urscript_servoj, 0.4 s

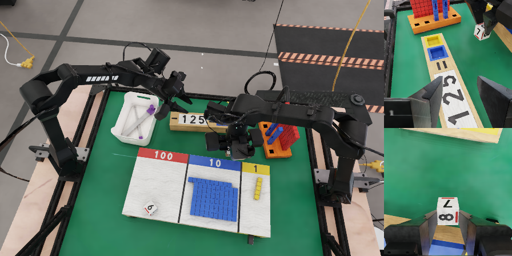R joints -19 117 92 -69 -7 -121, 107 -102 76, -13 -2 -99, 19 -98 0, 29. L joints 47 106 71 -17 47 45, 231 66 136, -22 -82 -54, -97 26 0, 36. Camera -198 21 824, 45 3 -89, 9 -100 2
servoj([-0.3279, 2.0473, 1.6142, -1.2077, -0.1166, -2.1035]) # right
rq_move(161) # right
servoj([0.8154, 1.8581, 1.2324, -0.3022, 0.8279, 0.7827]) # left
rq_move(140) # left

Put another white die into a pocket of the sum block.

servoj([-0.2778, 2.0850, 1.7537, -1.2852, -0.1213, -1.9588]) # right
rq_move(255) # right
